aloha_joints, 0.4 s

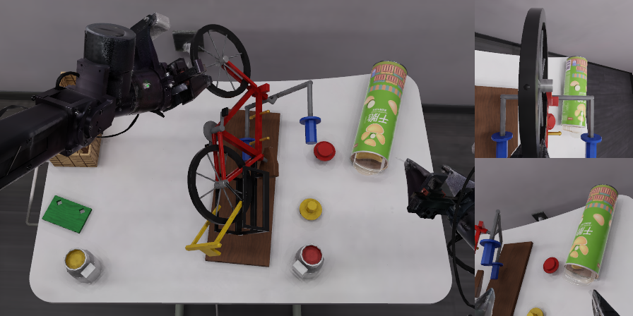R joints -7 44 18 -1 -24 18, 286 -269 215, 85 30 -43, 8 -88 -46, 68. L joints -21 101 65 2 25 -41, 433 51 217, 51 -68 -53, -12 -67 73, 8. Camera 2 0 866, 42 0 -91, 0 -100 0
[-0.373, 1.763, 1.142, 0.034, 0.440, -0.719, 0.09, -0.127, 0.768, 0.313, -0.014, -0.422, 0.310, 0.78]

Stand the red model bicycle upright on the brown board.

[-0.392, 2.108, 1.214, 0.860, 0.837, -1.423, 0.00, -0.187, 1.263, 0.681, -0.057, -0.926, 0.567, 0.56]
